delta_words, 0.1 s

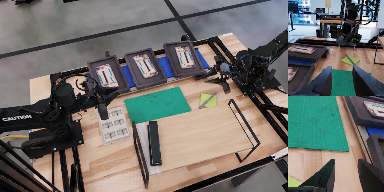R 290 793 692, -89 45 0, -15 -30 94, 23. L -110 677 527, 90 4 42, 42 -2 -91, 19. Camera 894, 0 80 60, 100 0 0

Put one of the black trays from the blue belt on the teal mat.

R right 0 tipaway 0 close 1 L left 6 down 9 away 32 tipnear 7 ccw 9 tipleft 5 close 1
